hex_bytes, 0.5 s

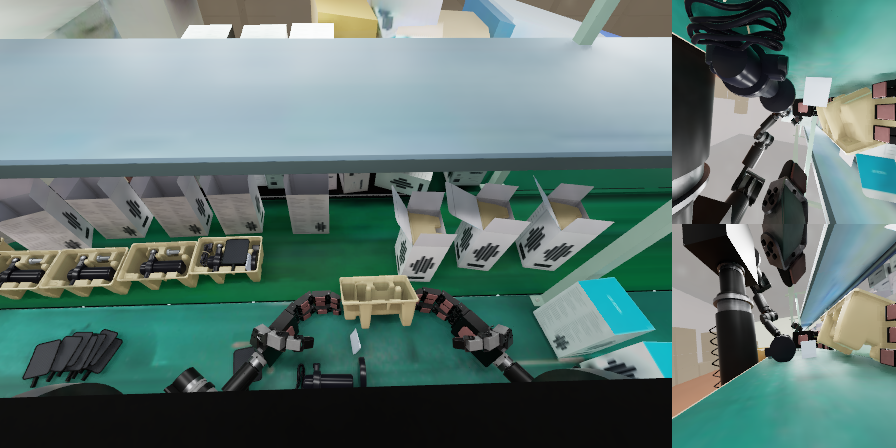R 302 817 242, -58 -74 34, -69 67 28, 117, tips -38 84 166, 74 204 221, 73 228 192, 63 253 167. L -39 816 240, 56 -77 30, -70 -64 -32, 117, tips -34 -91 163, 59 -213 207, 57 -235 178, 50 -259 151. Base. Camera 938, 1 79 61, 100 -1 0

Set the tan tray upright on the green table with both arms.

7B18027CA7C37EE7E80018008008007F47F97FB7F980D80C8008008007B78037D983E7EF81309E8008008008008008007FC7F480A800800800800800800
